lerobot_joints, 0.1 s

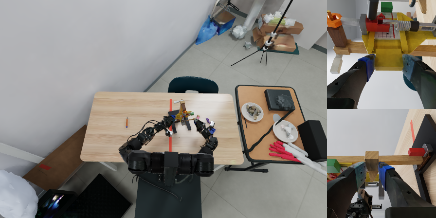R joints 19 9 36 38 86 33 -69, 374 -178 137, 82 57 -1, -1 -1 -100, 15. L joints -27 -29 58 73 49 22 -18, 354 -27 204, 57 -82 0, -2 -2 -100, 34. Camera -160 24 1328, 46 2 -89, 4 -100 0
{"right_j1.pos": 18.8, "right_j2.pos": 8.7, "right_j3.pos": 35.8, "right_j4.pos": 38.3, "right_j5.pos": 86.1, "right_j6.pos": 32.6, "right_j7.pos": -69.4, "right_grip.pos": 16, "left_j1.pos": -27.4, "left_j2.pos": -29.4, "left_j3.pos": 58.5, "left_j4.pos": 72.5, "left_j5.pos": 48.7, "left_j6.pos": 21.9, "left_j7.pos": -17.6, "left_grip.pos": 36}

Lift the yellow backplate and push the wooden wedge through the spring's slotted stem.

{"right_j1.pos": 18.8, "right_j2.pos": 8.7, "right_j3.pos": 35.8, "right_j4.pos": 38.3, "right_j5.pos": 86.1, "right_j6.pos": 32.6, "right_j7.pos": -69.4, "right_grip.pos": 0, "left_j1.pos": -27.0, "left_j2.pos": -29.4, "left_j3.pos": 58.8, "left_j4.pos": 72.4, "left_j5.pos": 48.6, "left_j6.pos": 21.6, "left_j7.pos": -17.7, "left_grip.pos": 0}
